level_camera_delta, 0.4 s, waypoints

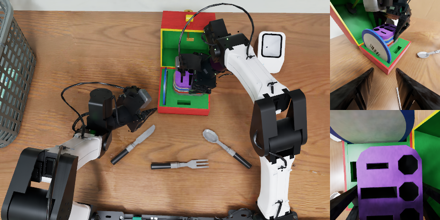R 84 818 408, -43 90 4, 7 -2 100, 83. L -56 800 317, 73 45 52, 58 0 -81, 45. Camera 893, -1 94 35, 100 1 0

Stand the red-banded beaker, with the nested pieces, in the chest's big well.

R500500501500500500508 L500500500500500500501
